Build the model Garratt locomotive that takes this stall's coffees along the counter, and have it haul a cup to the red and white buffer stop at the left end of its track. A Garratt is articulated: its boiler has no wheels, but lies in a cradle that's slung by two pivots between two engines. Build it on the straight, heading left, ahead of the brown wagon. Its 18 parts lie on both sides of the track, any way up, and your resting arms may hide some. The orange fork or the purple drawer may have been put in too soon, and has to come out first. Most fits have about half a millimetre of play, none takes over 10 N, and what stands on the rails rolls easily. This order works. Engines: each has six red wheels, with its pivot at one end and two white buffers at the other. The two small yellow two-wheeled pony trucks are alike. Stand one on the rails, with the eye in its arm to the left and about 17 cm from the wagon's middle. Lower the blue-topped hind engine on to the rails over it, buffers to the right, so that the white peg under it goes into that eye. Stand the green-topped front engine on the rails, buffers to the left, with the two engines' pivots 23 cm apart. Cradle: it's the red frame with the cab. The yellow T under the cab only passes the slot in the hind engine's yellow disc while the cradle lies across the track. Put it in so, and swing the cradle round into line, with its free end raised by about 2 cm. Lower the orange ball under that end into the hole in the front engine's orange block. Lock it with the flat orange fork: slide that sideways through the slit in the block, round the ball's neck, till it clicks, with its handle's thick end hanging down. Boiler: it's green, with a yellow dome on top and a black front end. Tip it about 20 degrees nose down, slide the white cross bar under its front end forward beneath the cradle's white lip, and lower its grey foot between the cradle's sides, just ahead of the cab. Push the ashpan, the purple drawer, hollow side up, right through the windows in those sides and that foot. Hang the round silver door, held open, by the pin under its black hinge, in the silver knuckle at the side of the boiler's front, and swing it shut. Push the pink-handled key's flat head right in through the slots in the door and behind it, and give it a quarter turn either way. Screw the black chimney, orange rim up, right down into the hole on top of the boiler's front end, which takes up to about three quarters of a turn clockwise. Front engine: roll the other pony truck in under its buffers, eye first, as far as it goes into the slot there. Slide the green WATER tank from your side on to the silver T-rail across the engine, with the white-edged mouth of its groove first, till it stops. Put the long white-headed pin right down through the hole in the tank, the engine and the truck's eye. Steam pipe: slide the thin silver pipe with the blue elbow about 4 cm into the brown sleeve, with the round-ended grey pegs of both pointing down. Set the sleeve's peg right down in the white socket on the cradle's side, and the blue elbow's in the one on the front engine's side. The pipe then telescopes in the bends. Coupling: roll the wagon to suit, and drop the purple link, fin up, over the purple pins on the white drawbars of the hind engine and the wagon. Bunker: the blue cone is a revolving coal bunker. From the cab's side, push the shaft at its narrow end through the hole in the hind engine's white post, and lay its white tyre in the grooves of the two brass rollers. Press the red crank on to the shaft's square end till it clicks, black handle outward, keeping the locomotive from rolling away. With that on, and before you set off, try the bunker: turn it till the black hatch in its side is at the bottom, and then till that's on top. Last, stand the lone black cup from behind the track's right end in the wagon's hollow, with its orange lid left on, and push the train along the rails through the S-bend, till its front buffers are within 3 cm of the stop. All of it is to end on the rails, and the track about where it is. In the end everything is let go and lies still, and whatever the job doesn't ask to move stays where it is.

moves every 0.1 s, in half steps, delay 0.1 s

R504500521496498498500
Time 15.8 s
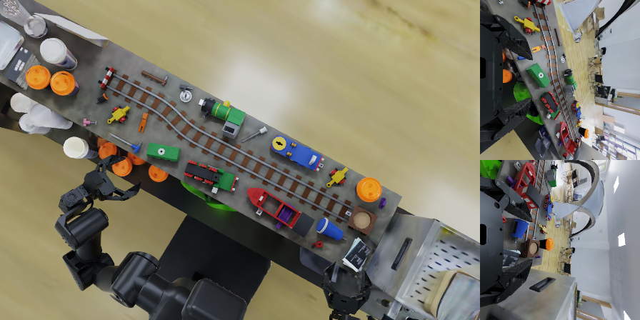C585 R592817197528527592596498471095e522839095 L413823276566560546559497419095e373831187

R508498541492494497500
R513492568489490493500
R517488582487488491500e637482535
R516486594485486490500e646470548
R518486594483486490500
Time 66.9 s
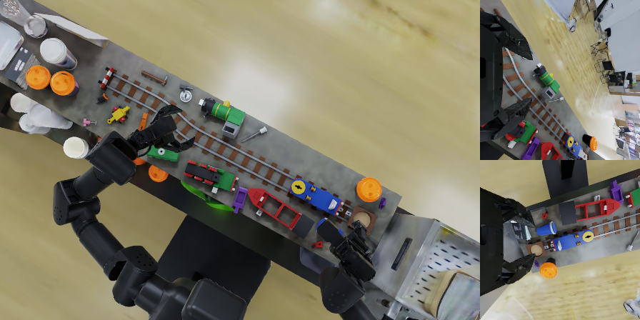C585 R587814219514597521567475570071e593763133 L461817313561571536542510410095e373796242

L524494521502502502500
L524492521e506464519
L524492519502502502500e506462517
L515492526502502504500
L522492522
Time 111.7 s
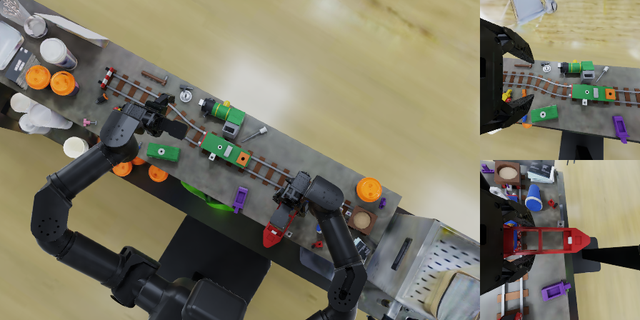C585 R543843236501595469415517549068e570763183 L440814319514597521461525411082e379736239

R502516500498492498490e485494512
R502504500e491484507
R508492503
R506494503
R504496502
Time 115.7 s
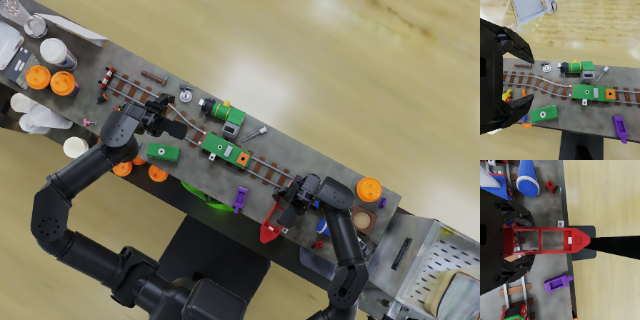C585 R539849240479595475421499562068e572765181 L440814319514597521461525411082e379736239

R482498516494538503490
R484500518496538502490
R486500521498540500490e516494484
R490500521500540498490e516496482
R488500523500538500490
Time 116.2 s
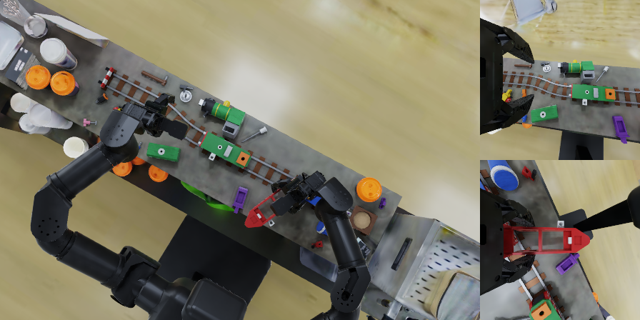C585 R535848245470593480445500584068e574764180 L440814319514597521461525411082e379736239

R489500525500538500490
R491500525500538500490
R493500525500538500490
R497500526500540500490
R499500526500540498490
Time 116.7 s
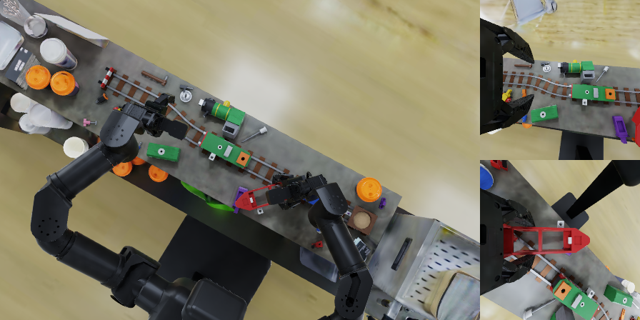C585 R532848252465593492478500597068e576762177 L440814319514597521461525411082e379736239

R501500526500538498490
R499500528500538500490e502506500
R501500528500538500490e502510502
R499498530500538502490
R501500526500536502490
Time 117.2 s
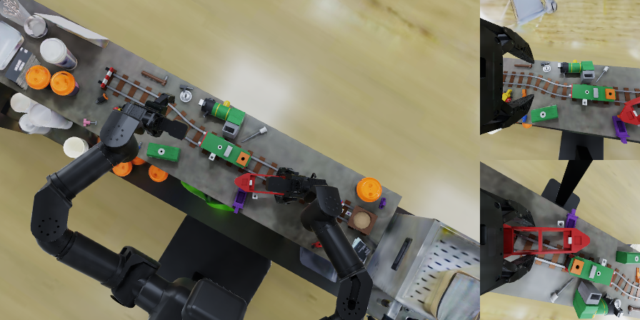C585 R533848260465594506517500598068e576761177 L440814319514597521461525411082e379736239

R502500522500528500490
R500500516500522500490
R497500510500512500490
R497500508500510500490
R499500510500514500490
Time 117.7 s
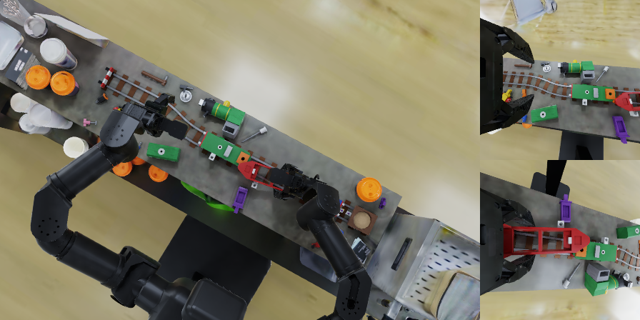C585 R534848263467594512535500594068e575761178 L440814319514597521461525411082e379736239

R501500512500516500490
R499498512500516502490
R499498510500514502490
R497500506500506500490
R496500502
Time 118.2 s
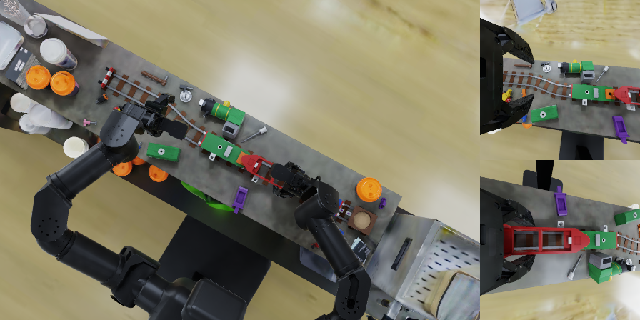C585 R535848266469593517547500588068e574762179 L440814319514597521461525411082e379736239

R496500502e500510502
Re500510502
R494500499
hold
hold
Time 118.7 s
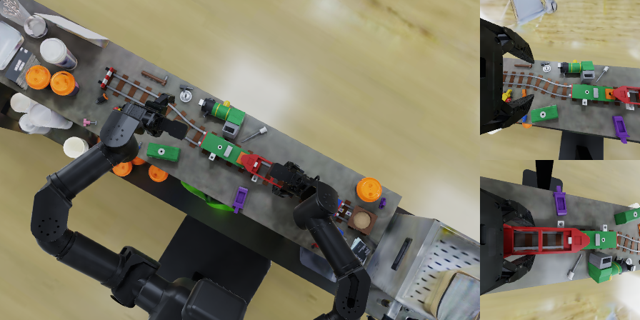C585 R535848266469594517547499588068e574763179 L440814319514597521461525411082e379736239

hold
R496500500498500500490
R494502499496500498490
R496504502497500494490
R496506500495498491490
R500508500495498491490
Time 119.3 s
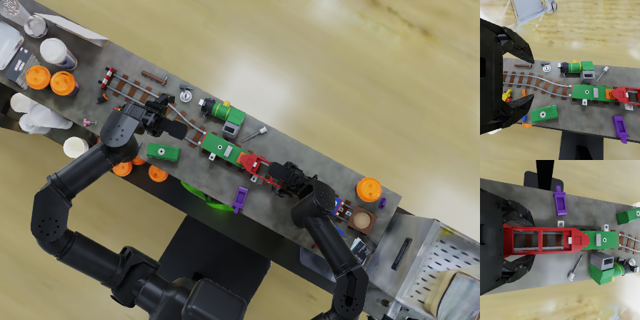C585 R534849266471595515547500588068e573763180 L440814319514597521461525411082e379736239

R500508500495500489490
R500506500497500494490
hold
hold
hold
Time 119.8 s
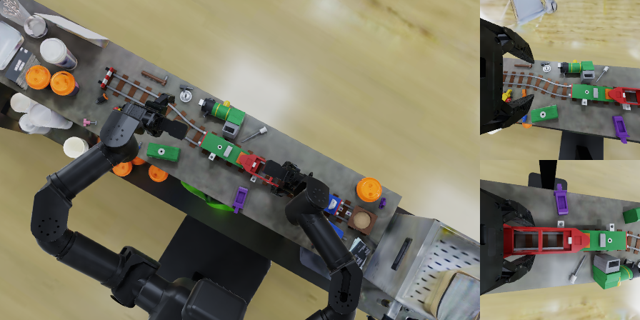C585 R534850266476596512547501588068e570762183 L440814319514597521461525411082e379736239

hold
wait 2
R500500500500500500514
hold
R500500500500500500515
R500500500500500500509
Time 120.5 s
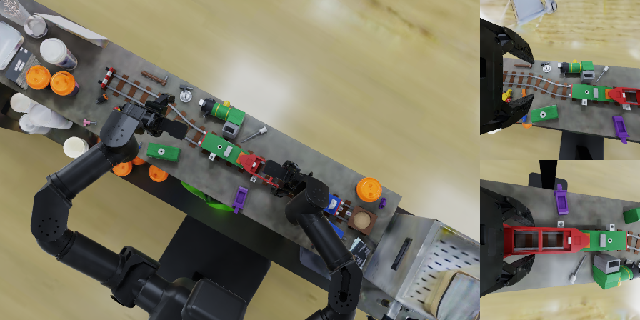C585 R534850266476596512546501589077e570762183 L440814319514597521461525411082e379736239

hold
hold
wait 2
R502492498
R502486496
R506472497
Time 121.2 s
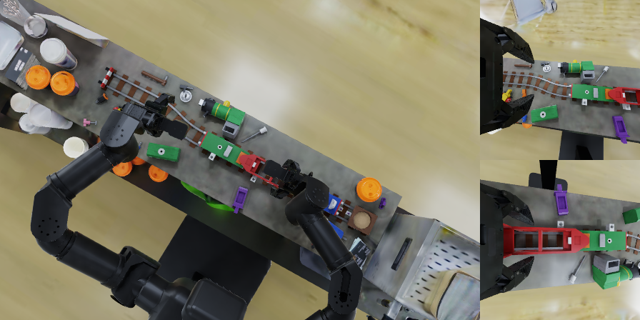C585 R534849266476596512546500589083e570761183 L440814319514597521461525411082e379736239

R511464495
R510466497
R506474497
R502486498
R500494498
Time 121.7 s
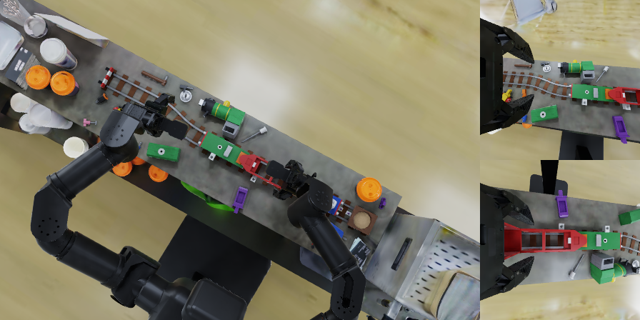C585 R536843265476596512546500589083e571757181 L440814319514597521461525411082e379736239

hold
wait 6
R500484500 L490500501504508504500
R500468500 L477500504507514507500
R500454502 L462502502513522513492
R502452502 L452502501516530518492
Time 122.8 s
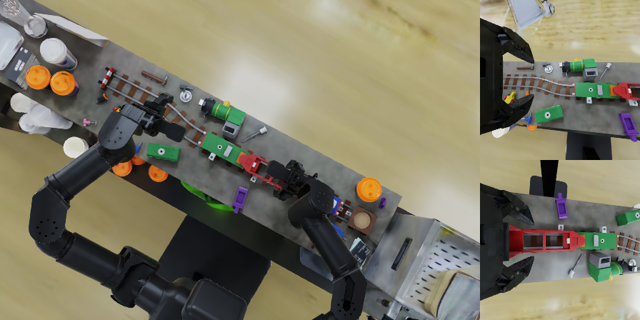C585 R536839264476596512546501589083e571755181 L437814320511596525453527416082e377736237

R502446502 L442502500520538522486
R502442502 L432500501522540524489
R502432504 L430500501524542525485
R500426502e494478495 L429498505525542527489e465498450
R518432486502504496500e508478479 L431508503525540527485e471494451
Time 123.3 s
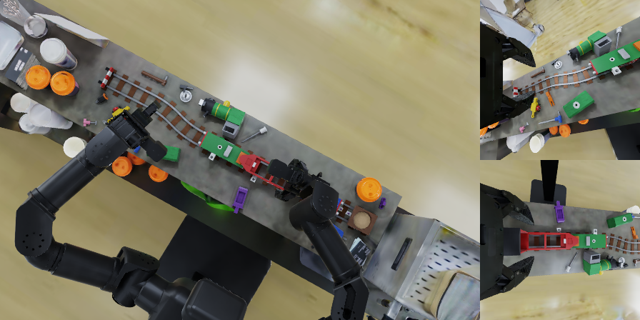C585 R536825264476596511547501588083e571748178 L421814321502591541421527444064e369736228

R535442470503506494500 L438516501524542525489
R566462445503510488500 L448548498523542527487
R584478431504514484500 L456574497523540527491
R593494417504516484500 L479610488518538524489
R594496415504516484500 L489624491516534522493
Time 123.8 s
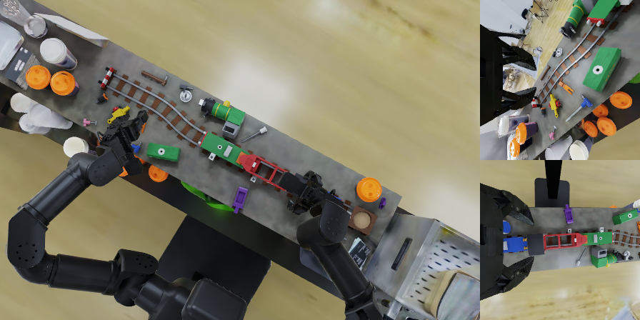C585 R549815253486598516553494584083e577743167 L408823324501578562402514484046e365735220

R594498415504516484500e546510412 L499626486512530519492
R595498418504516482500e539516414 L500618484508524515494
R590502415504516484500 L501588488507518511494
R590502415504516484500 L501570488503514508500
R580500426503514486500 L501538492502506504500
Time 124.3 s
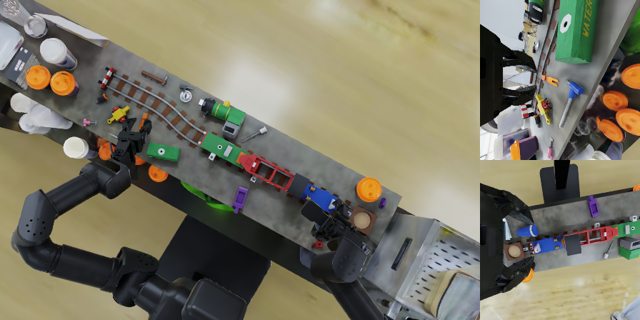C585 R572815232503598520563483576083e586744146 L408847323505570571400499508036e363743227

R571498435503512488500 L496518496
R553500451503510490500 L498504500
R540500462501508492500
R520500480
R507500493
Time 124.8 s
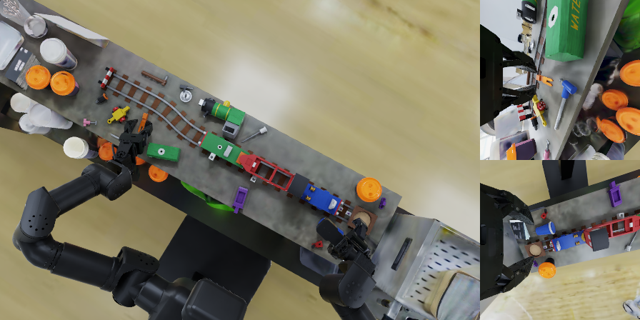C585 R586814220514597521567475570083e589746132 L408850323505570571400498509034e363745228

hold
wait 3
L500488498502508500500
L500478498504514498500
L496482498506520499500
L496496496506524497500
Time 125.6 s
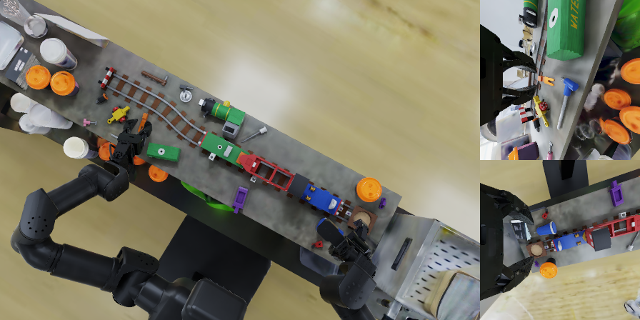C585 R587814219514597521567475570083e589746131 L409848322514568572402499519034e363743227

L490514495506520499500
L488520499506514501500
L494518497502508500500
L496510498
hold
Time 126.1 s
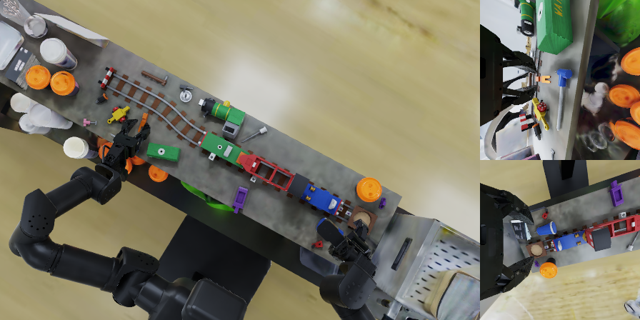C585 R587814219514597521567475570083e589746131 L407851322522565572405499530034e363744226

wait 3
L502504504
L503508508498500500500
L505508509
L505506509
L503508508498502500500
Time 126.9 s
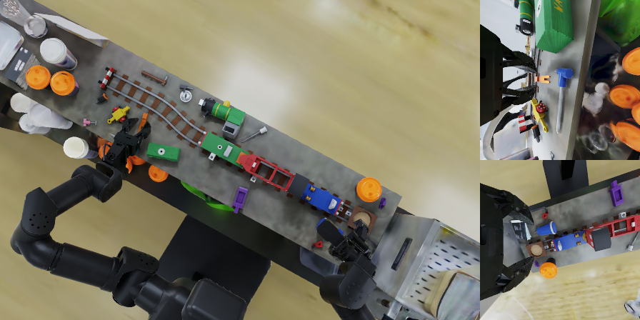C585 R587814219514597521567475570083e589746131 L408852323523566572405499531034e363745227

L501508508
L501504506
L504504504
L502504504
L502504504
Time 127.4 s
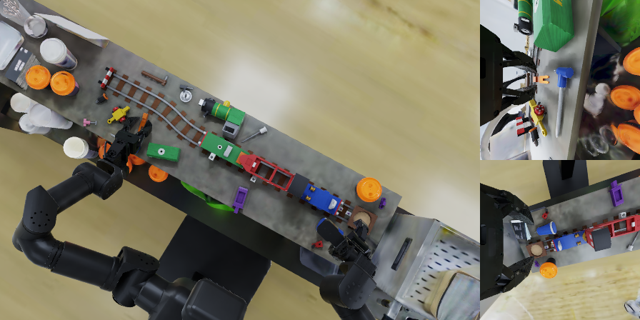C585 R587814219514597521567475570083e589746131 L409854325523566571405500531034e363747228

L502504504
L502504504498500502500
L500504504
L501502506
L502504504
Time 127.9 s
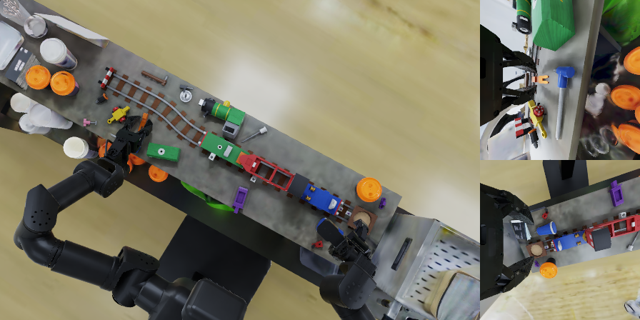C585 R587814219514597521567475570083e589746131 L409855326523567570405499532034e363748229

L502502504
L500504504
L500504504
L500504502498502500500
L502502504
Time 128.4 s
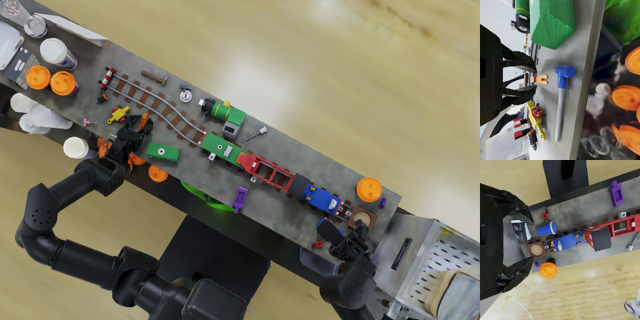C585 R587814219514597521567475570083e589746131 L409856326523567570405500532034e363749230

L501502506
hold
L500502500500500500466
L498500500500500500466
L500500500500500500475
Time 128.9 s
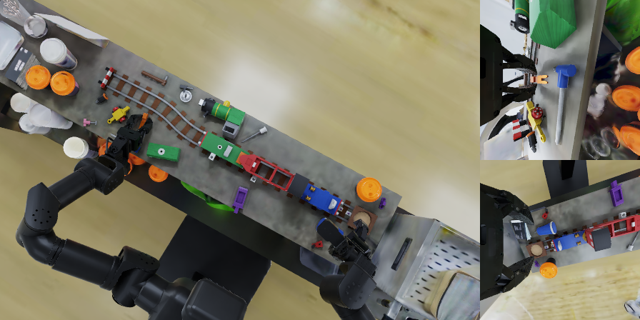C585 R587814219514597521567475570083e589746131 L410856327524568570405500532021e363750230

L500500500500500500485
L500500500500500500485
L500500500500500500485
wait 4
L509484493496498500490
L517470488492498499490
L530448485490498499490
L536438484490498499490
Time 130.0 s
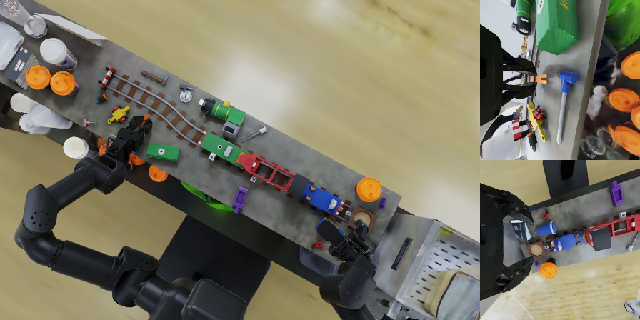C585 R587814219514597521567475570083e589746131 L411854325523571567405502531016e363747229

L547422479488498497490
L551416475486498497490
L559398474484498496490
L564390469480496496490
Re496488496 L570386467480496496490
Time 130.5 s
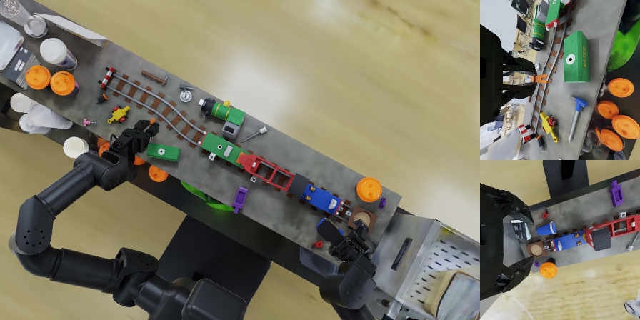C585 R587814219514597521567475570083e589746131 L423836317523580555404510526016e368735224

Re494486495 L570388467478496496490
R502496500 L581410456472494495490e557446508
L589428453468494497490e566450521
L599462442462494496490
L605480441458492494490
